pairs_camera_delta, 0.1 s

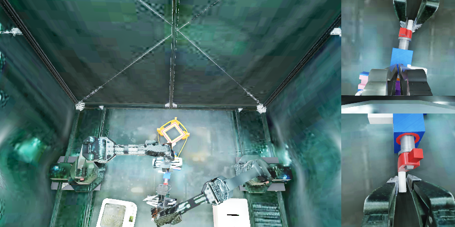R -39 421 1148, 10 -32 94, 99 11 -7, 9. L -15 315 1139, 2 65 76, -100 3 1, 0. Camera 1231, 2 -44 -90

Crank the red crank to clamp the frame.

R: position x=-15 y=-8 z=-11 rotation rx=-0.5 ry=-1.6 rz=+0.2 grip=-9 | L: position x=-3 y=+6 z=+7 rotation rx=+0.0 ry=-0.8 rz=+0.9
